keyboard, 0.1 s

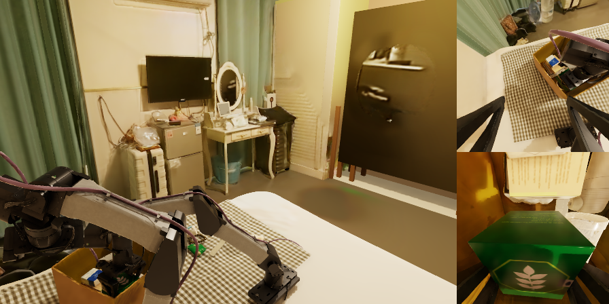R -325 671 673, -5 99 -14, 48 15 86, 76. L -414 410 530, -40 76 51, 86 13 49, 89. Camera 772, 0 32 95, 100 0 0

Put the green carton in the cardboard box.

R> f1 s1 x6
